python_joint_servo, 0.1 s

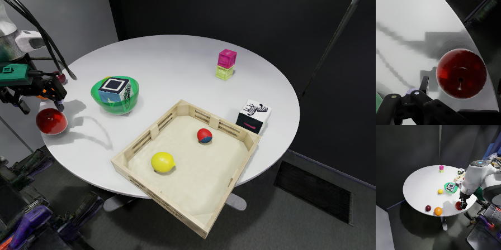R joints -2 10 19 -156 -17 164 -8, 367 132 80, -2 -3 -100, -66 75 -1, 88. Camera 246 -426 462, 59 37 -72, 55 -83 2
arm.servo_j([-0.035, 0.176, 0.331, -2.716, -0.288, 2.854, -0.133])
arm.gripper.move(0.088)

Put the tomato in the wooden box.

arm.servo_j([0.056, 0.353, 0.202, -2.654, -0.435, 2.961, -0.019])
